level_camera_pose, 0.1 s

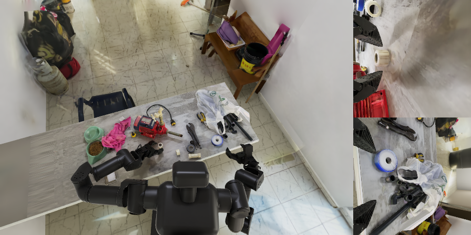R 381 1224 457, -21 57 79, 97 2 25, 95. L -134 1317 489, 47 70 53, -74 0 67, 56. Camera 1337, -1 88 48, 100 1 0
R595806364479557579597502525095 L467829372547570553426500567056

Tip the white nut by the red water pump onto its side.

L467830372547571553426500567025
